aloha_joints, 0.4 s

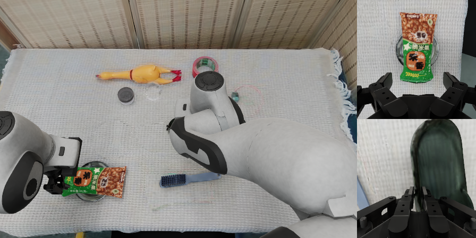R joints 5 25 11 -120 -10 143 -109, 553 -91 65, -2 -2 -100, 100 -5 -2, 12. L joints -10 -20 18 -158 9 139 43, 376 299 169, 0 0 -100, -100 -5 0, 85. Camera 224 -29 893, 42 2 -91, 6 -100 0
[-0.170, -0.346, 0.322, -2.753, 0.162, 2.418, 0.743, 1.00, 0.090, 0.431, 0.197, -2.100, -0.172, 2.493, -1.902, 0.15]

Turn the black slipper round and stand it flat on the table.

[-0.170, -0.346, 0.322, -2.753, 0.162, 2.418, 0.743, 1.00, 0.076, 0.478, 0.203, -2.071, -0.164, 2.534, -1.928, 0.53]
